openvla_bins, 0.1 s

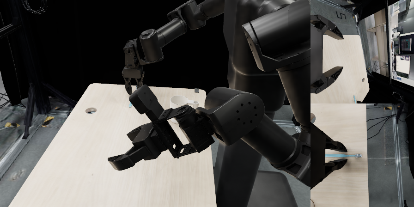R -101 -54 1284, 0 81 59, 99 9 -11, 27. L -99 123 690, -76 31 58, 39 -50 77, 94. Camera 668, 0 -84 -54

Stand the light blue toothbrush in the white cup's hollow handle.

128 129 129 128 128 128 72 128 128 128 128 128 128 255
